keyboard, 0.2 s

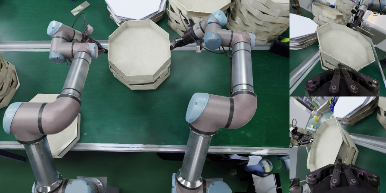R 126 1131 751, -68 73 -4, 66 64 38, 0. L -243 1136 734, 68 73 5, 38 -29 -88, 0. Camera 1334, -2 93 38, 100 2 0

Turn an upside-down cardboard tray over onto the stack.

R> f5 s1 q1 L> a1 f5 s4
